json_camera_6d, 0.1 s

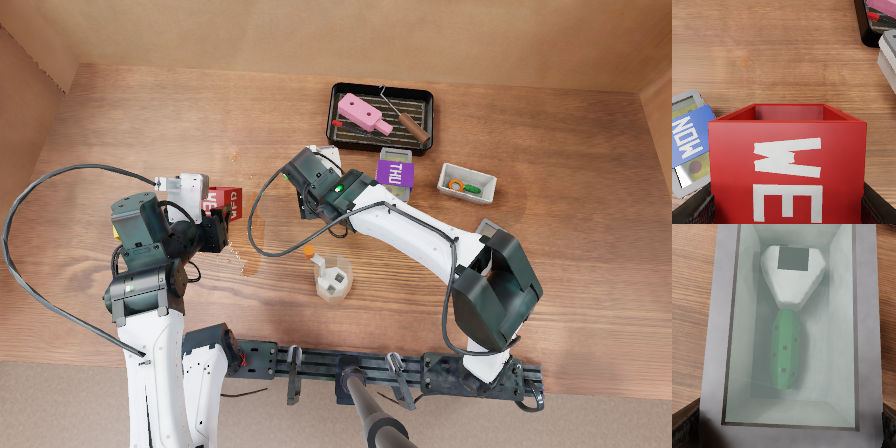R -20 -60 804, -7 -15 99, 99 -15 5, 71. L -224 -25 698, 16 -47 87, 99 7 -14, 55. Camera 858, 1 -37 -93
{"right": {"position": [-0.020, -0.060, 0.804], "rotation": [-0.145, -0.976, -0.162, 0.987, -0.154, 0.045], "gripper": 0.071}, "left": {"position": [-0.224, -0.025, 0.698], "rotation": [-0.009, -0.879, -0.476, 0.987, 0.067, -0.144], "gripper": 0.055}}

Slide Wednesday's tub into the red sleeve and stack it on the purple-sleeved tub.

{"right": {"position": [-0.011, -0.080, 0.745], "rotation": [-0.063, -0.972, -0.228, 0.996, -0.074, 0.041], "gripper": 0.030}, "left": {"position": [-0.205, -0.056, 0.688], "rotation": [-0.075, -0.884, -0.461, 0.970, 0.044, -0.240], "gripper": 0.014}}
